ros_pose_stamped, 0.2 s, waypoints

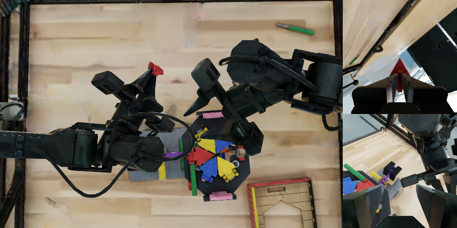R 16 -33 264, -37 74 -56, 76 59 28, 50. L 119 61 209, 86 -38 -35, 52 64 57, 7. Camera 3 -4 870, 5 3 -100, 0 -100 -3
right_pose: {position: {x: 0.0158, y: -0.0333, z: 0.2637}, orientation: {x: -0.330, y: -0.819, z: -0.312, w: 0.351}}
right_gripper: {position: 0.0503}
left_pose: {position: {x: 0.1187, y: 0.0612, z: 0.2094}, orientation: {x: 0.421, y: 0.705, z: 0.066, w: 0.567}}
left_gripper: {position: 0.0072}

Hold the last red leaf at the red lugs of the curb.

right_pose: {position: {x: 0.0960, y: 0.0063, z: 0.2437}, orientation: {x: -0.216, y: -0.843, z: -0.363, w: 0.333}}
right_gripper: {position: 0.0506}
left_pose: {position: {x: 0.1184, y: 0.0613, z: 0.2098}, orientation: {x: 0.421, y: 0.705, z: 0.066, w: 0.567}}
left_gripper: {position: 0.0000}
